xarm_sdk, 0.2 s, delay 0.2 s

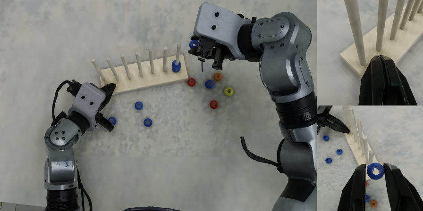R 372 -45 200, 13 69 -71, 98 -21 -2, 19. L 324 121 24, 75 -49 -44, -56 -83 -2, 0. Camera 153 10 844, 16 1 -99, 5 -100 0
right.set_servo_cartesian([371.7, -44.9, 199.8, -178.4, -44.5, 76.7])
right.set_gripper_position(192)
left.set_servo_cartesian([324.2, 120.8, 24.2, -177.1, -63.6, -36.7])
left.set_gripper_position(0)

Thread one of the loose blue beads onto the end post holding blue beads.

right.set_servo_cartesian([373.8, -26.8, 200.0, -178.5, -44.5, 76.7])
right.set_gripper_position(54)
left.set_servo_cartesian([320.3, 120.0, 14.8, -180.5, -62.1, -33.3])
